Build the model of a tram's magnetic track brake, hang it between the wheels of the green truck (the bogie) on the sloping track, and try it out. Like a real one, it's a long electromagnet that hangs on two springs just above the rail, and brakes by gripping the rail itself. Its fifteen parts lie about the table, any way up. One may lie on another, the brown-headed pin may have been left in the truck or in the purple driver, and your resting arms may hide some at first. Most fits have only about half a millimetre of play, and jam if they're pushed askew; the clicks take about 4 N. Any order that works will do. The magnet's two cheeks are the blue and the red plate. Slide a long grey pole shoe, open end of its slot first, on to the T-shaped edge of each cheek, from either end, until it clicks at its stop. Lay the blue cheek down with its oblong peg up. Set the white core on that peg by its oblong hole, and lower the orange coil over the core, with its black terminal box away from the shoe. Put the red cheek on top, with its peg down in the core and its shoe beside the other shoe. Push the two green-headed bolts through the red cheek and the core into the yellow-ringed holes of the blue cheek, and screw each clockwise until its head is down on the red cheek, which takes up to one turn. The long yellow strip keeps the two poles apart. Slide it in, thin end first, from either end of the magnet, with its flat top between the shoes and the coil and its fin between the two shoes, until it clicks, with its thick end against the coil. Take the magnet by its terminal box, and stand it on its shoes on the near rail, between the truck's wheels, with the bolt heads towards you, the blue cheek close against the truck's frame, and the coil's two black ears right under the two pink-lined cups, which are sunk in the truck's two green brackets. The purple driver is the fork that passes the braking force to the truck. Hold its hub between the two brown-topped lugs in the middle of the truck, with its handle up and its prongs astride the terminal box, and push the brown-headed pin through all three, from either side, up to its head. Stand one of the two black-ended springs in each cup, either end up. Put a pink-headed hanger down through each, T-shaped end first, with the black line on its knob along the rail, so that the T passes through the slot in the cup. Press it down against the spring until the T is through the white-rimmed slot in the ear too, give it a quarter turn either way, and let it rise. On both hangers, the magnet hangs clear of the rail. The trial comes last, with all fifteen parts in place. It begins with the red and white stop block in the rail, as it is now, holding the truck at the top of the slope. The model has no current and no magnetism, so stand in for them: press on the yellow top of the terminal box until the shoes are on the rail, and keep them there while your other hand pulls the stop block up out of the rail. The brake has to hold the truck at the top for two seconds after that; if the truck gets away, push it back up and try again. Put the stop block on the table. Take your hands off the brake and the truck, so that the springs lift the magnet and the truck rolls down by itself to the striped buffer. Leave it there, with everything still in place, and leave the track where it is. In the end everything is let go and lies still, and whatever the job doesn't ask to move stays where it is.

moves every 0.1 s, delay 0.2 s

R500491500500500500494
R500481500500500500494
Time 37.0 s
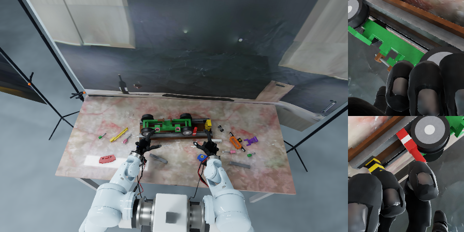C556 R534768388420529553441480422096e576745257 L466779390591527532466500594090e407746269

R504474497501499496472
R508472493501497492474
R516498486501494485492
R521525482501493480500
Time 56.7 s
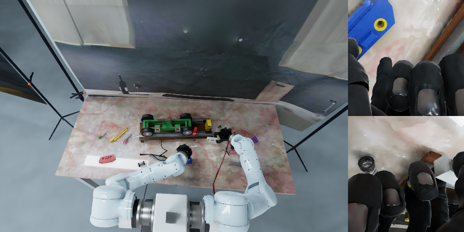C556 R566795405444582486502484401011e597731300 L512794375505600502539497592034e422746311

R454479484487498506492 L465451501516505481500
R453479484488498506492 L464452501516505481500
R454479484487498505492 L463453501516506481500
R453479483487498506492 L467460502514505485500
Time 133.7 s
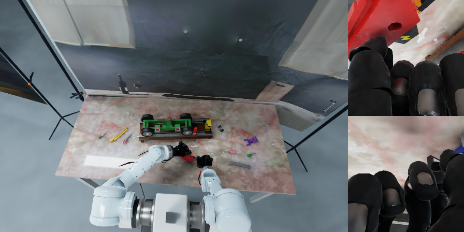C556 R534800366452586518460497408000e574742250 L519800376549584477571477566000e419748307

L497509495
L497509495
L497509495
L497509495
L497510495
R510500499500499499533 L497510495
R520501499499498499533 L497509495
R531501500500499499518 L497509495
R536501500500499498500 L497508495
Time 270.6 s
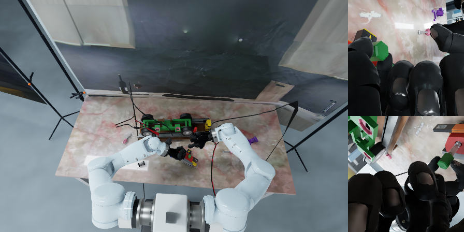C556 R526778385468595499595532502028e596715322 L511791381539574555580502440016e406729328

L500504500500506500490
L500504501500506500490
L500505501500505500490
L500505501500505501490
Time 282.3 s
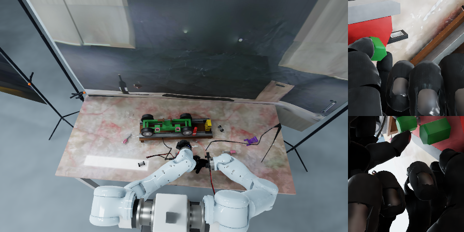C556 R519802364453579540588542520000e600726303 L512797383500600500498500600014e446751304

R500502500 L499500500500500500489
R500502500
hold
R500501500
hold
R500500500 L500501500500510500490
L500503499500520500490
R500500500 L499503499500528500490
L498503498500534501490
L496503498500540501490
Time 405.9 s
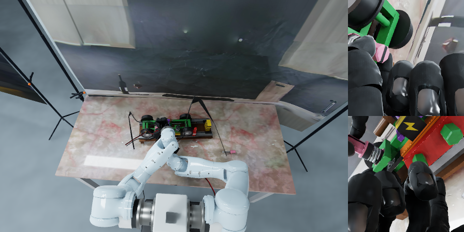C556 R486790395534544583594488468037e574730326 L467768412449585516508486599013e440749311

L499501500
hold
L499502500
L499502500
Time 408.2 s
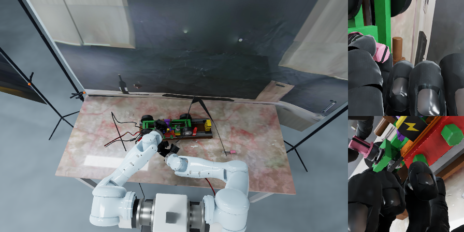C556 R486790395534544583594488468037e574730326 L468770412470586540565488575013e410744307

L497500499498538501490
L496502500498535502490
L496502500498532502490
L497502501498526501490
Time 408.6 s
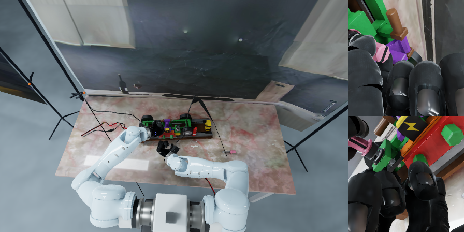C556 R486790395534544583594488468037e574730326 L469769411496587549595489528013e393729313

L497502501498521501490
L499502501499514501490
L500501501499508500490
L501500500500504500490
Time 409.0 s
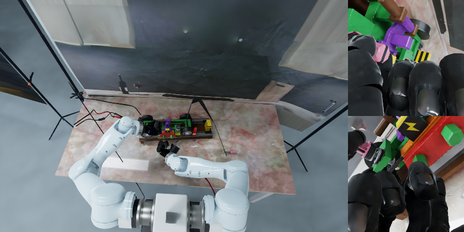C556 R486790395534544583594488468037e574730326 L468769411513588545599490492013e391721322

L501499500
L502497500
L502495500
L502495500
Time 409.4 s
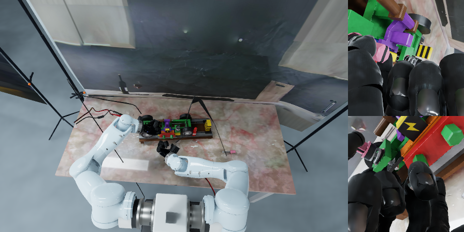C556 R486790395534544583594488468037e574730326 L467769411515588544599489487013e391719324

L502495500
L501496500
L501497500
L502497500500500500521
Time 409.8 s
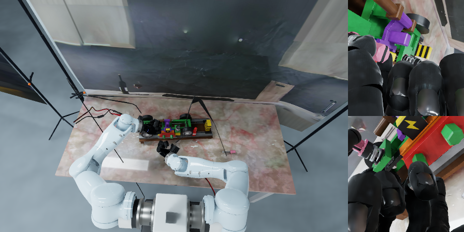C556 R486790395534544583594488468037e574730326 L468768411515588544599490487013e391719324

L502498500500500500521
L502498500500500500514
L502499500
L502499500
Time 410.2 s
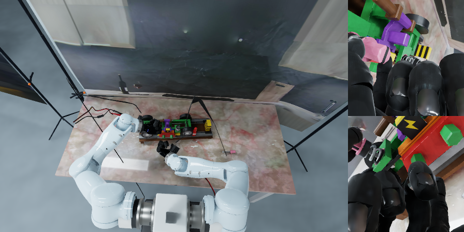C556 R486790395534544583594488468037e574730326 L467768412515588544599490487028e391719324

L502499500
L502499500
L502499500
L502499499
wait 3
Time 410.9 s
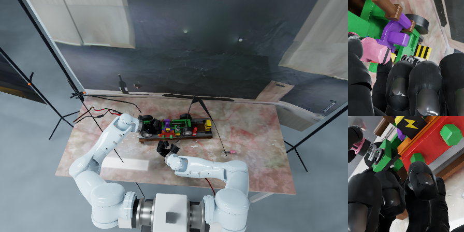C556 R486790395534544583594488468037e574730326 L468767412515588544599490487029e391719324

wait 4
R510501500497503503494
R520501500494507506494
R533500500491512510500
R540500500488515513500
R549500501486518514500
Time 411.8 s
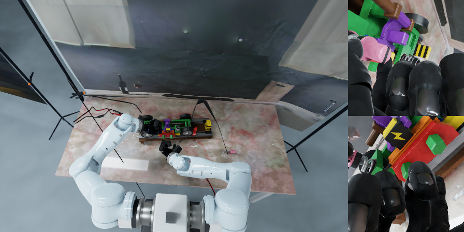C556 R490791395536549580593490464033e577730325 L468767411515588544599490487029e391719324

R551499501486519515500
R552498501486519516500
R552499501485519516500
R553499502485519515500
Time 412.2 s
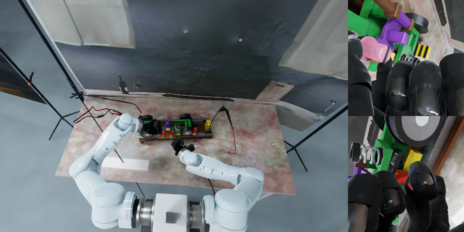C556 R512792394541574554580500440033e591727316 L468767411515588544599490487029e391719324

R553498503486519515500
R553498503486519515500
R554499503486519515500
R555499504486520515500e516488481
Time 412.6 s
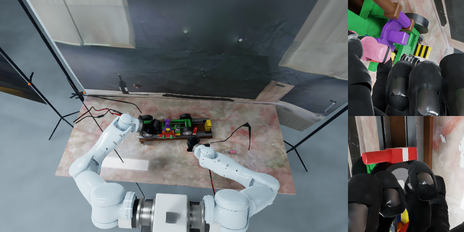C556 R531793393533590528563501422033e601722308 L468767411515588544599490487029e391719324

R556500504486520514500e513489483
R556500503485520514500
R558501503485520514500
R558501504486519514500
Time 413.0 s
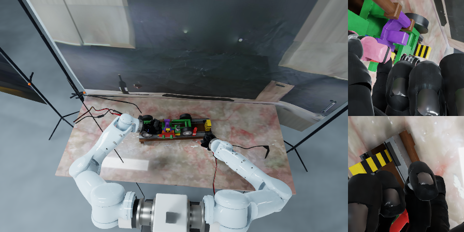C556 R555793392511599496536492407033e608716300 L468767411515588544599490487029e391719324

R558501503485519514500
R558501503485520514500
R560501504485520513500
R552502503487517511500
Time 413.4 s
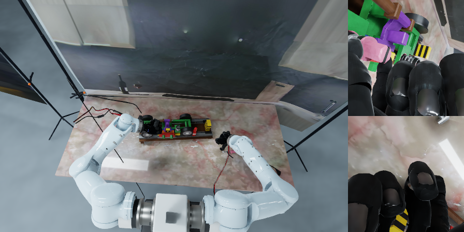C556 R577794392483595473513475404033e611712298 L468767411515588544599490487029e391719324

R543501504490515510500
R529500503493511508500
R523500502495508505500
R510500501498503502500
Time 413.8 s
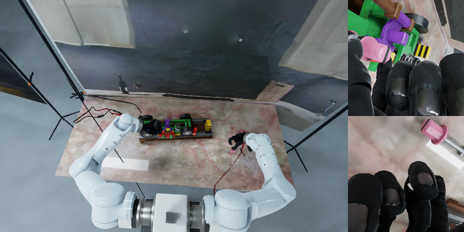C556 R596794392461584464497460409033e609712302 L468767411515588544599490487029e391719324

R504500501
hold
hold
hold
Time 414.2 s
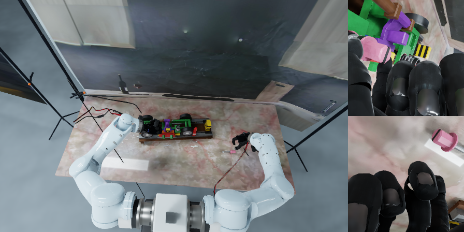C556 R600794392457582463494457410033e609713303 L468767411515588544599490487029e391719324

R501500500504500502500
R502500499508500504500
R505503494512501506500
R505504493515500508500
R507506490517500508500
R508506490519501509500
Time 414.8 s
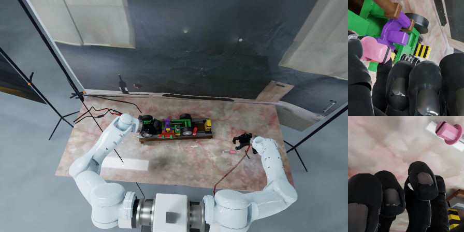C556 R601794392450584477497472404033e610713298 L468767411515588544599490487029e391719324

R508506489516501508500
R507506491512501507500
R504504495509500505500
R504504496506500503500
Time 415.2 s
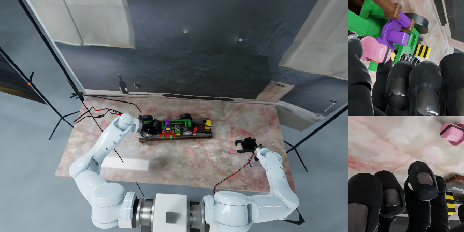C556 R603795389441580499498498400033e611714292 L468767411515588544599490487029e391719324

R502503498503501502500
R501503498
hold
hold
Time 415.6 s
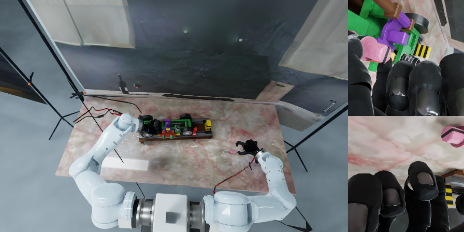C556 R604796388438578505498505400033e610717292 L468767411515588544599490487029e391719324

hold
R498506501500500499500
R495512502500499497500
R492520502500499497500
R491524502500500498500
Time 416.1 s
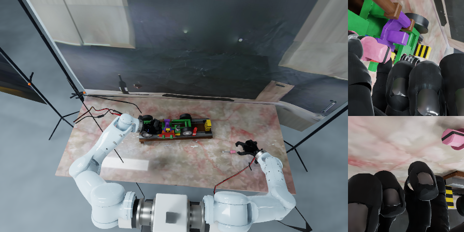C556 R604797388438579505498506400033e609718293 L468767411515588544599490487030e391719324

R492523500
R494518500
R498511500
R499506500
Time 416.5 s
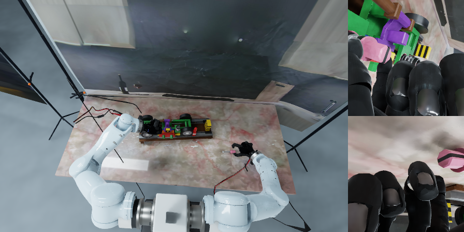C556 R600806389440580505499506400033e605723296 L468767411515588544599490487030e391719324

R500503500
R499502500
R499501500500499499468
R499500499500499499468
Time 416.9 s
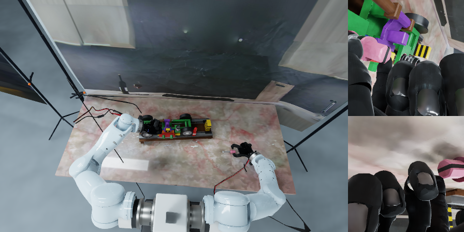C556 R600808389440580505499506400033e604724297 L468767411515588544599490487030e391719324

R500500499500500500488
R500501499500500500488
R500501500500500500488
R500497500
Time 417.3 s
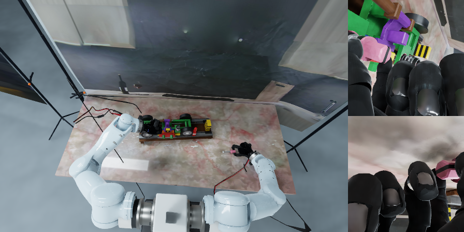C556 R600808389441580505499506400014e604724297 L468767411515588544599490487030e391719324

R500492500
R500483500
R499477499
R499479499
